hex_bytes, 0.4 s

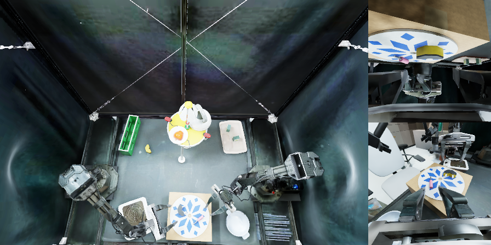R 135 1108 53, -74 31 -60, -63 2 78, 34. L -45 1101 36, 77 54 34, -39 -1 92, 67. Camera 1250, 1 90 43, 100 -1 0

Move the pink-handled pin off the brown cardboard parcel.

83D8068277F78167E97FC84680F8697F5802825000
